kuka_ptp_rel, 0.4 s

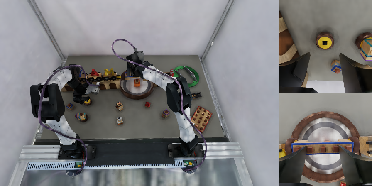R joints 36 122 104 -29 27 27, 481 -31 126, 75 1 -67, -2 -100 -4, 78. L joints 3 103 76 -65 15 96, 326 313 64, -2 -26 -96, -100 4 1, 71. Camera -184 -23 902, 54 -2 -84, -2 -100 2

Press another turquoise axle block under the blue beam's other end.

R: PTP_REL {A1 -0.07, A2 -0.11, A3 0.02, A4 0.00, A5 0.11, A6 -0.01}
R: GRIP(36.9)
L: GRIP(71.7)
